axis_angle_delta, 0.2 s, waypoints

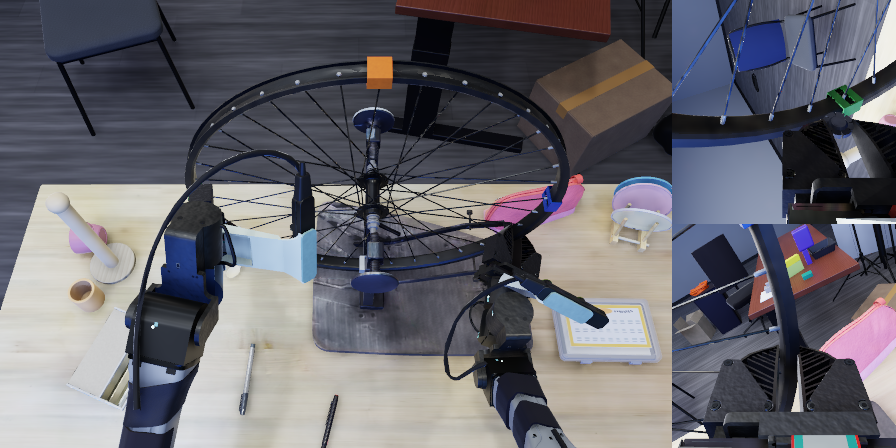R 465 -284 256, 96 -28 2, -25 -87 -43, 18. L 421 225 418, 87 20 -46, -47 1 -88, 28. Camera 7 1 1117, 48 3 -88, 2 -100 -3

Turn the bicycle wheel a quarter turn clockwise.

right position: -0.1 -0.3 0.1; rotation: -0.83 0.15 -0.54 0.9; gripper: 1.4
left position: -0.9 -0.1 -0.3; rotation: 0.00 0.98 -0.18 2.6; gripper: 2.2
